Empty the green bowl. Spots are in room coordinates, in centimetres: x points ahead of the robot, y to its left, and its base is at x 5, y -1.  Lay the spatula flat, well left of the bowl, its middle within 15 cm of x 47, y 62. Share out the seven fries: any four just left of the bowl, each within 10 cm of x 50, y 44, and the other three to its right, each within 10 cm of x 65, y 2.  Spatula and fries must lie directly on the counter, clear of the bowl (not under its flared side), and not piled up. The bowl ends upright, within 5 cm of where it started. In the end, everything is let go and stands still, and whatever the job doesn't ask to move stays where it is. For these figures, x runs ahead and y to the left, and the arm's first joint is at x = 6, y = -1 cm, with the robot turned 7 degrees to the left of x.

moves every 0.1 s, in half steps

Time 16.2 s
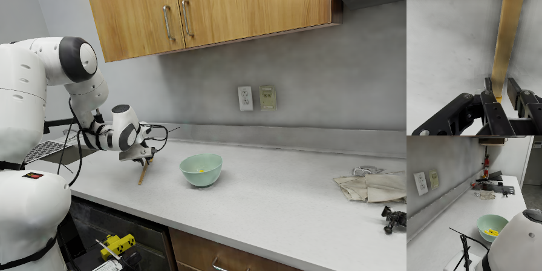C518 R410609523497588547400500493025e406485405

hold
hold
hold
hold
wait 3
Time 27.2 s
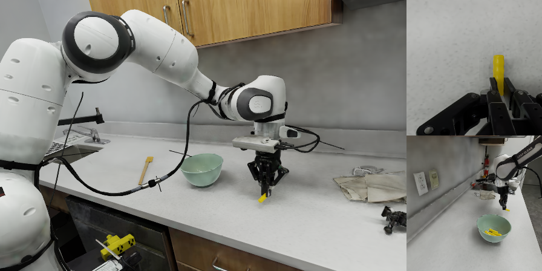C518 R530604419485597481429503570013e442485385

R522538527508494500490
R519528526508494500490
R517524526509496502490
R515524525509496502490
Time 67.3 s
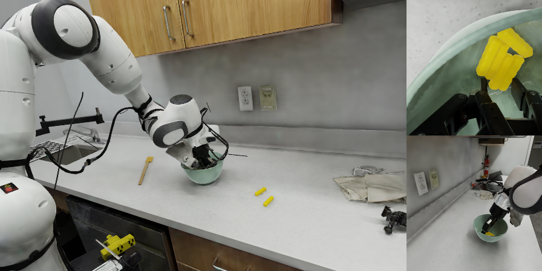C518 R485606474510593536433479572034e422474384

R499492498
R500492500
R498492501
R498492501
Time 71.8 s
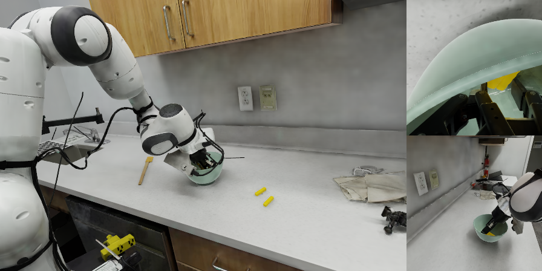C518 R485607476521587545429482568034e428476384

hold
hold
hold
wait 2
R499498498500500500466
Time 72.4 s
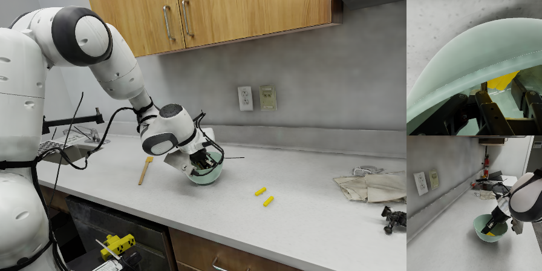C518 R485607476521587545429482568033e428476384

R499498498500500500466
R499498498500500500469
R499498498500500500479
R499498498500500500479
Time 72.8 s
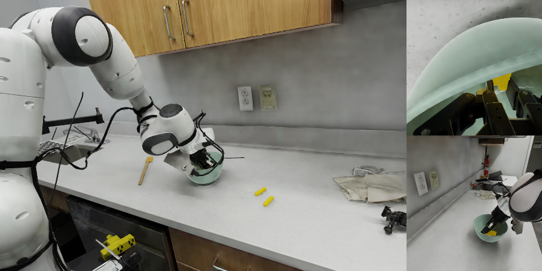C518 R485607476521587545429482568021e428476384

R499498498500500500479
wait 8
R498472499
R498444499
R498398499
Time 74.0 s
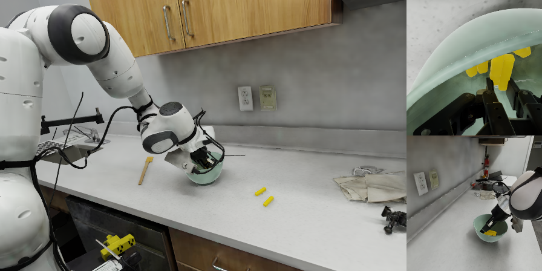C518 R487604476522586545428483568021e425475383

R491360498
R471360506
R450376507495500505490
R413426530489500505490
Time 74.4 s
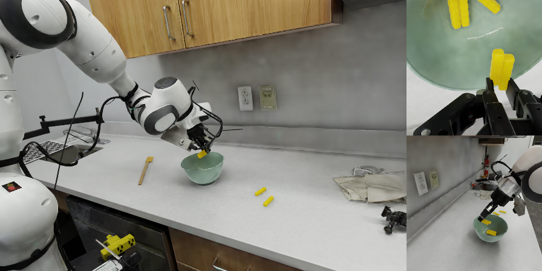C518 R485583480522586546427483566021e415468376

R389468551483500505490
R371502574478500502490
R365518590473500501490
R377534604473500499490
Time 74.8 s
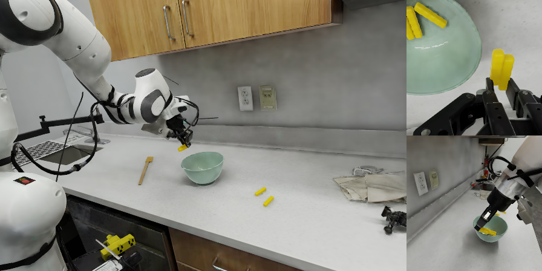C518 R464580490519590539425488565021e410467375

R394548614470500498490
R416578618472502495490
R431602620474502495490
R455624603479502493490
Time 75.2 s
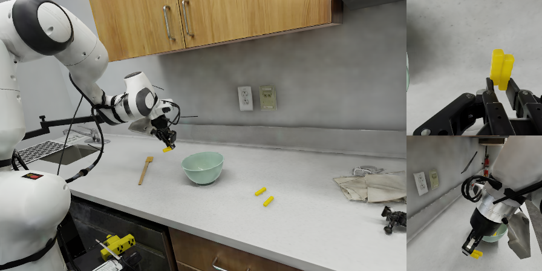C518 R447587505517594529423494564021e408472387

R475636583486504493490
R496622555490504492490
R509600535494504491490
R515570525498504492490
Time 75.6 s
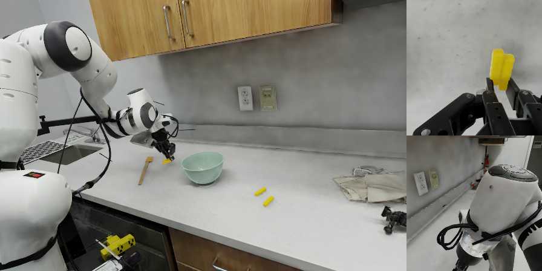C518 R443604512517595525423497564021e408481400

R515548517498504492490
R514528513500504494490
R513516511500504494490
R513512511500502494490
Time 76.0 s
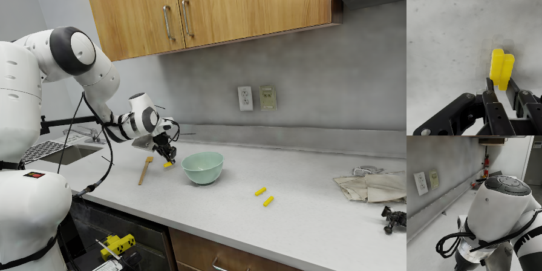C518 R443607513517595525423497564021e409483402

R513510509498502492490
R512512507498502492490
R512512507498502492490
R510514506498504494490
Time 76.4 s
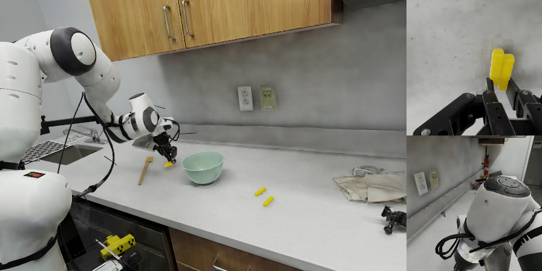C518 R444608513519595525423499564021e409483403

R505510505
R503506503
hold
hold
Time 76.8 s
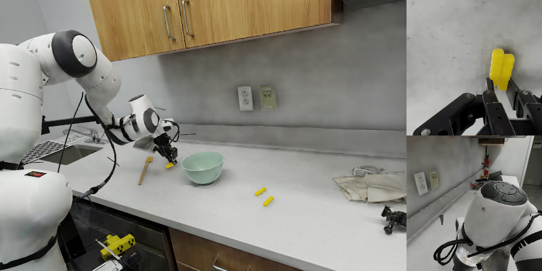C518 R445609514521595524424500565021e408485404

R499496498
R499498496
R499498496
R499498496
R499498496
R499498496
R499498496
R499498496
R499498496498500501514
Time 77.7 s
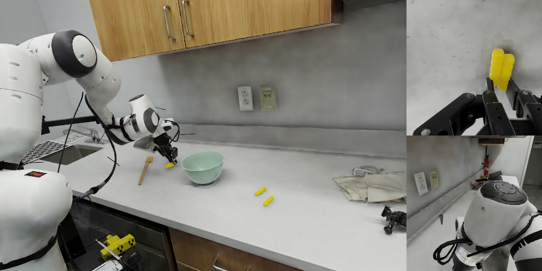C518 R445609514521595524424500565021e408485404

R499498496498500501507
R499498496500500500507
R499498496
R499498496
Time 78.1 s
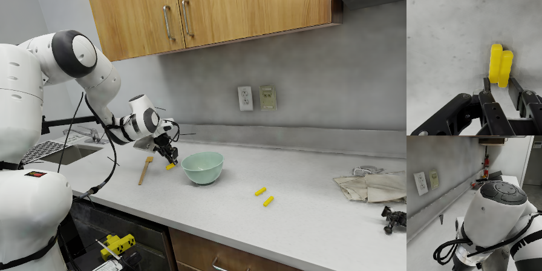C518 R445609514521595524424500565028e408484404

R499498496
R499498496
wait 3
R497470497
R497442497501500502500
R512406476494488508500
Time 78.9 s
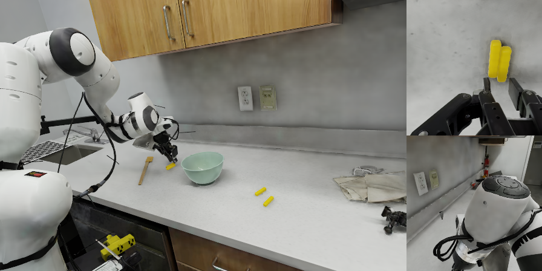C518 R445605514521595524424500565028e408482401

R527380453489474513500
R551384422485454521500
R572394398483440528500
R584422380484426531500
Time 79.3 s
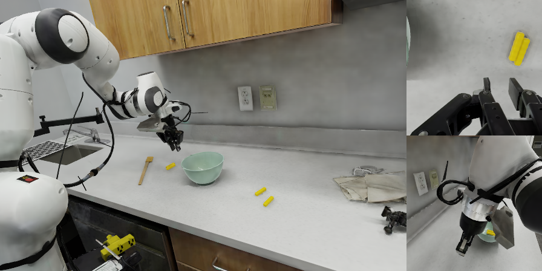C518 R454588503510598518413499549028e413475390

R584442376486418533500
R581468377492414533500
R577484380499414534500
R574498389506424529500
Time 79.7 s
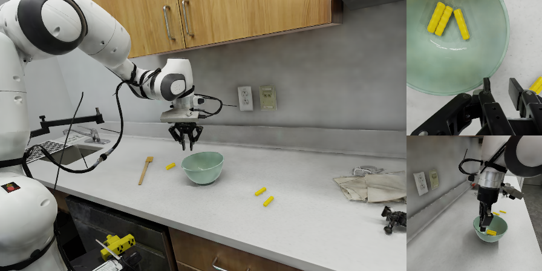C518 R470583481490599510401489513028e419471381

R574504397511432524500
R560506422512450515500
R544504440511466511500
R519500472510480508500
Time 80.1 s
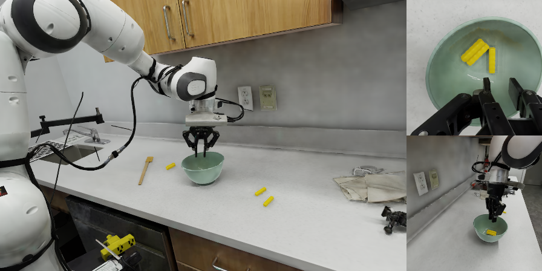C518 R481585465481598507402482490028e423471377

R501496496510488506500
R493492512510492506500
R490492517510494506500
R491492519510496506500
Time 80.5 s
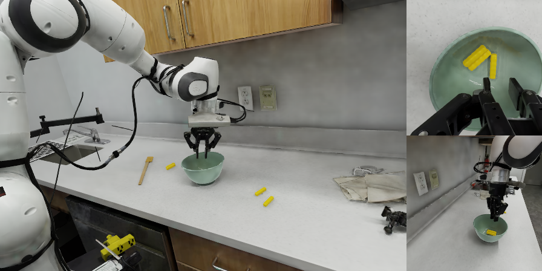C518 R481585464481598507403482486028e423471376

R491494519510496506500
R493494514507498504500
R499496511
R502498506
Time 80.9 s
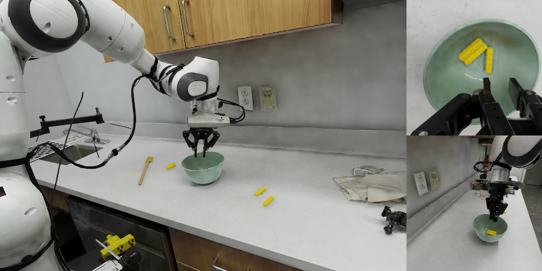C518 R480584466478597510403480485028e423470376

R505500503
R505500503
R505500503
R505500503
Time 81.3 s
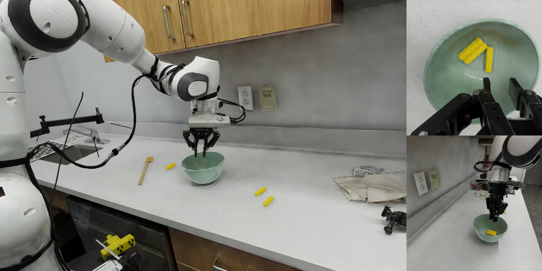C518 R480584466478597510403480485028e423470376

R503500503
R503500503
R503500503
R503502503
R503502503
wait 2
R496526507495498497494
R489548513488496495494
R485574514486496493495
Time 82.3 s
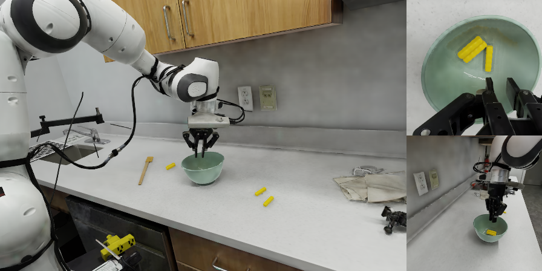C518 R479585466478597510403480484022e423471376

R485594514483496492500
R489590511486498493500
R493582506488498495500
R498562501492500494500
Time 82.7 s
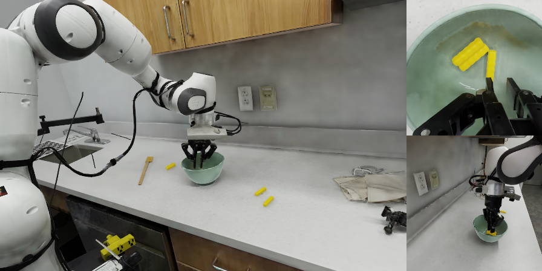C518 R476598469478598505404480483022e427475382

R501546498494500493500
R501534496494500493500
R498526494494500493500
R498524494494500493500
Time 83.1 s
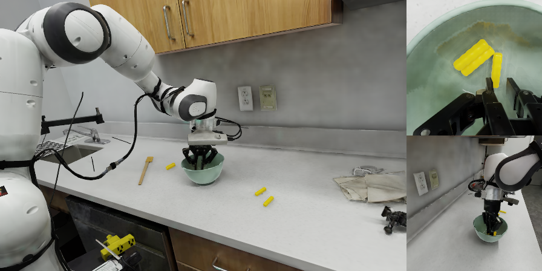C518 R476602469479598505404480483022e428476384

R498524492495500495500
R498524492495500495500
R497526490495500495500
R495526491495500495500
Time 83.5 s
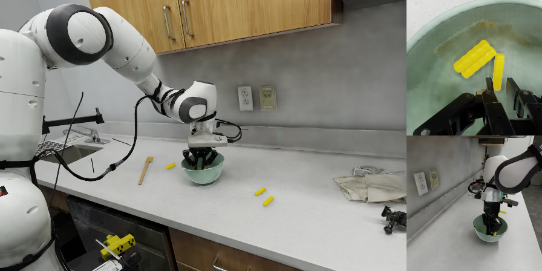C518 R476604469479598505404480483022e429477385

R495528491495500495500
R496522493495500495500
R496518493495500495500
R498512492495500495500
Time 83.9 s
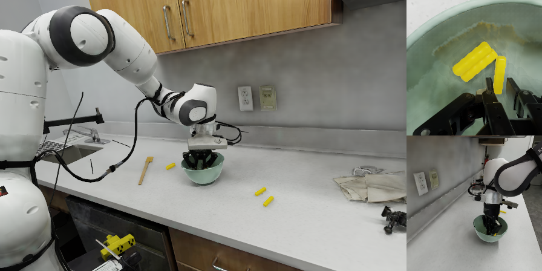C518 R476606469479598504404480483022e429478386

R498510492495500495500
R498508492495500495500
R498508492495500495500
R500506494
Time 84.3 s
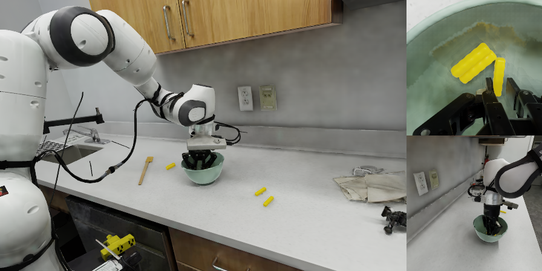C518 R475607469480598503403481483022e429478386

R503504495
R505502495
R505500497
R503500497
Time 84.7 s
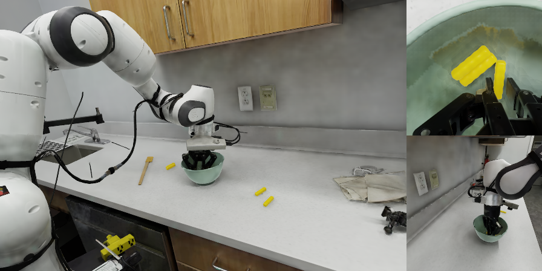C518 R475607468481598502403481483022e429478386

hold
hold
hold
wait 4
R500500500500500500479
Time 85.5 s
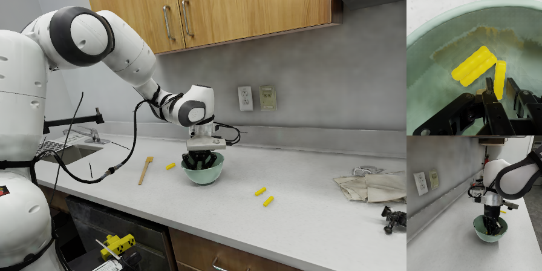C518 R475607468481598502403482483021e429478386

R500500500500500500479
R500500500500500500481
R500500500500500500490
R500500500500500500490
R500500500500500500490
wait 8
R504472499
R510446499
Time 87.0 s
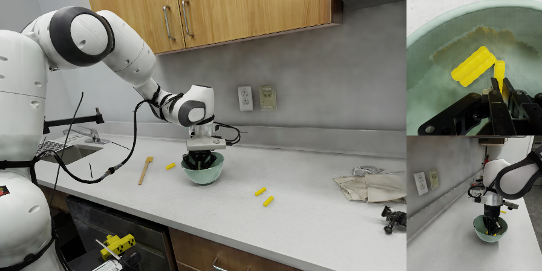C518 R476607469481598502403482483010e428477386

R520396497
R526354495
R535348478498506501491
R541360462498512499491
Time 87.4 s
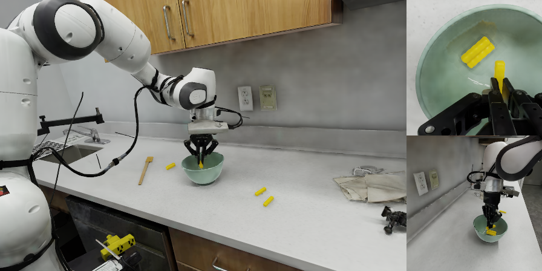C518 R480591469482598503403483484010e426474381

R562406421495520495491
R578450390494526493491
R592480365494532491491
R595496352493538489491
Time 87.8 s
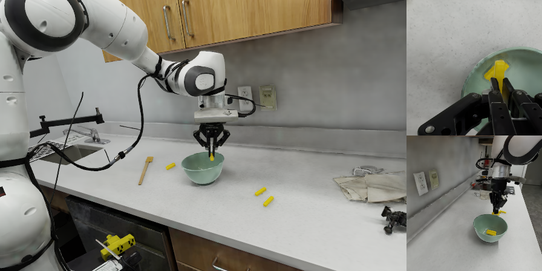C518 R494582455487599503401487497010e424470374

R593512353496540485491
R588524358497540482491
R578552369498536484491
R570574377500532484491
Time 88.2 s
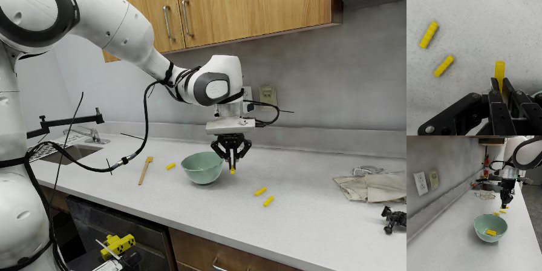C518 R508586436495600502401495515010e424469370

R551594405499524490491
R537608432500518494491
R520600466499510498491
R511586489
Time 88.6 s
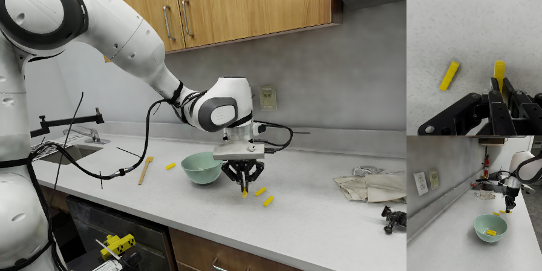C518 R515602422501600502403500525010e429471370

R504562501
R503542505
R502522508
R500508508
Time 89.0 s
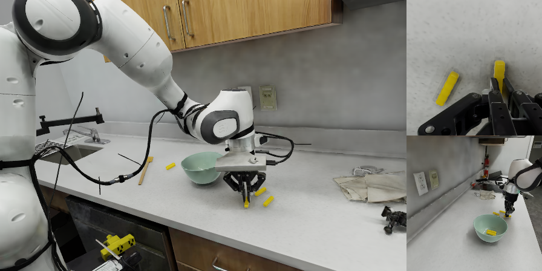C518 R515609422501600501403501525010e433473373

R500502508
R500498508
R500500508
R500500508
R500500508
R500500506
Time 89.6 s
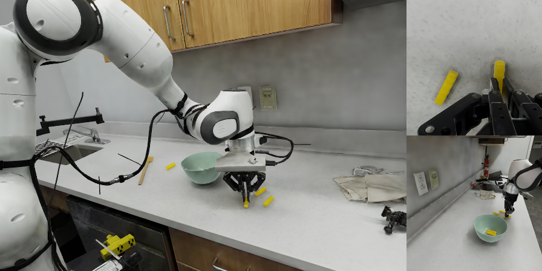C518 R515609422501600501403500526010e433473373

R501500504
hold
hold
hold
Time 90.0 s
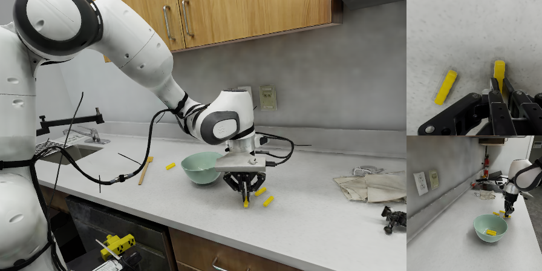C518 R515609423500600502404500527010e433473373

hold
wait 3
R500500500500498500524
R500500500500498500524
R500500500500498500524
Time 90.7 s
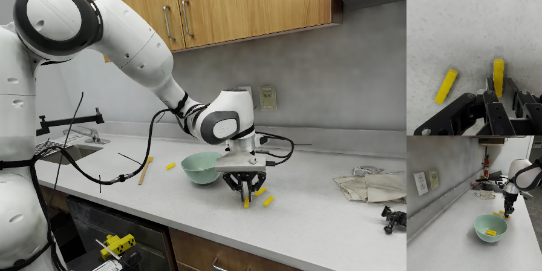C518 R515609423500600502404500526024e433473373

R500500500500500500514
hold
hold
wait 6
R500466500
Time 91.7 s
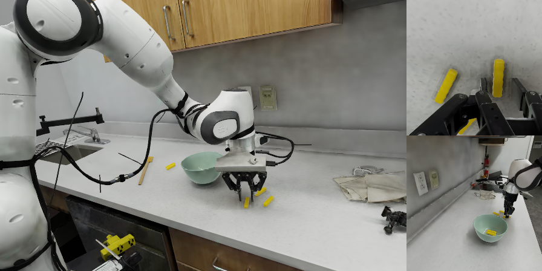C518 R515608423500600503403500526034e433473373

R498432501
R478392527495508497500
R453360548490516494500
R421362582485528490500
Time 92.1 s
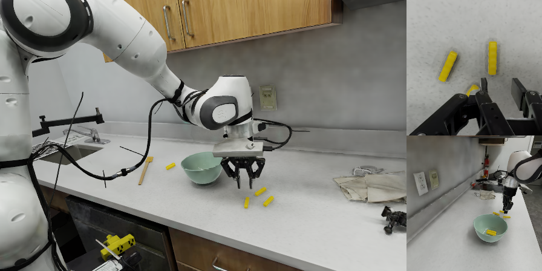C518 R514597429501600502405501530034e428471371

R398378604482536486500
R383414619481542482500
R384446623481546482500
R392476620483544482500
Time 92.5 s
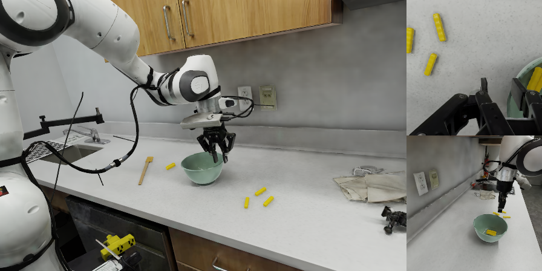C518 R496584450507600495412508547034e420468372

R402496620485542483500
R426506601488532487500
R446512583491524490500
R480510547492514492500
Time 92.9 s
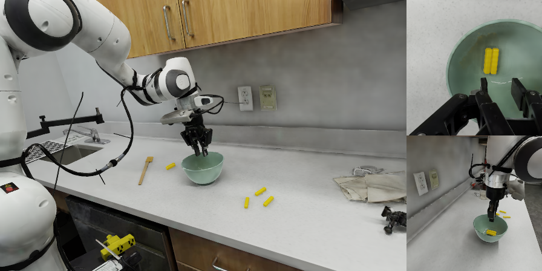C518 R482584467509599492420512558034e418470378

R502504516492510492500
R515500496492506492500
R515496488492506494500
R515494486492504494500
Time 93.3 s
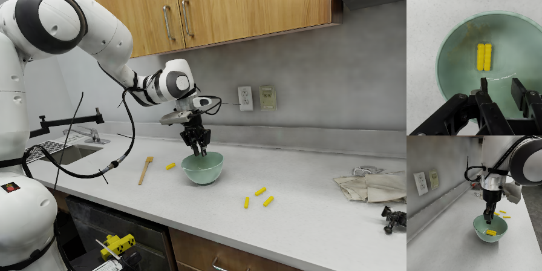C518 R481585469510599491421513560034e419471380

R513494486492504494500
R511494489494502493500
R507498494
R503500497
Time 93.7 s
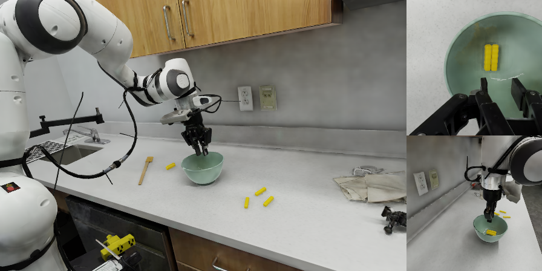C518 R483584468512599488422517560034e419471380

hold
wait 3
R501524496503502503500
R504546493508504506500
R506572490510506508500
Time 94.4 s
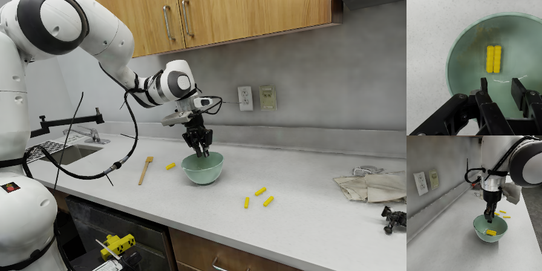C518 R484587467512598488423517561034e420472381

R506588490513506509500
R502586491510506508500
R498574494510504506500
R496554499510502506500
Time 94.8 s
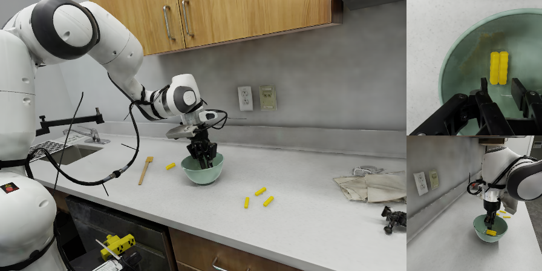C518 R485599465511599489423515562034e423474384

R494540502509502504500
R494528502507502504500
R494522500507502504500
R496518499507502504500
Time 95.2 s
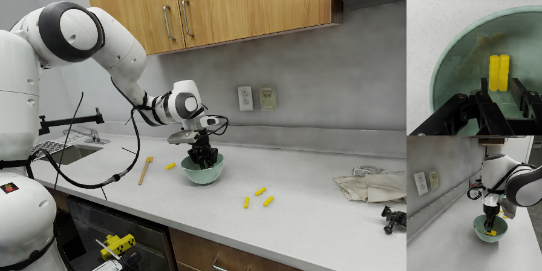C518 R485603465510599489423515562034e424476386

R496518501509502504500
R496518499509502504500
R496520499507502504500
R495520497507502504500
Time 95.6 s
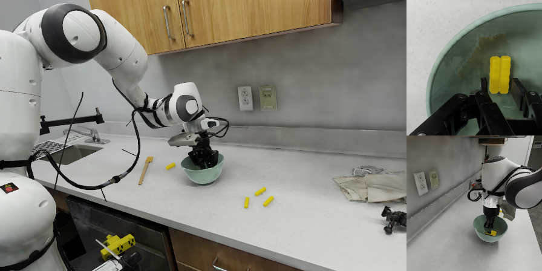C518 R485605465510599489423514562034e425476387

R496520499507502504500
R496516499507502502500
R496510499507502502500
R496506501507502502500
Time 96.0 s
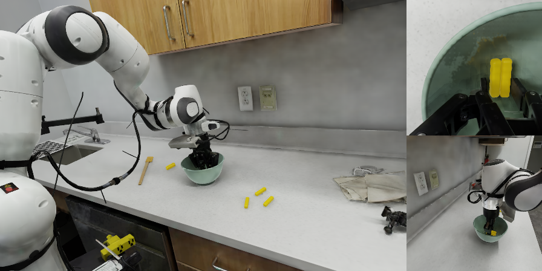C518 R485607465510599489423514562034e425477388

R496502501509502502500
R496502501509502502500
R496502499507502502500
R493502498505502503500
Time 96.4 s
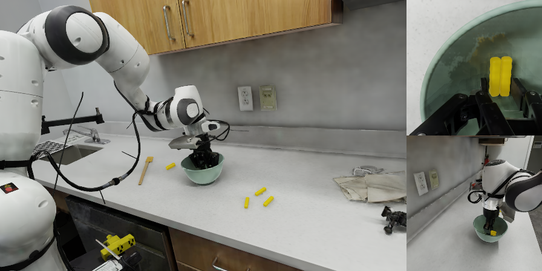C518 R486608465510599491423513563034e425477388

R493500498
R493496498
R495494497
R495494497
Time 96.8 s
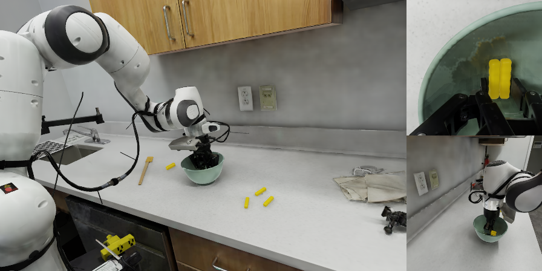C518 R485608465509599492424512564034e425477387

R496494499
R496494499
R498496499
hold
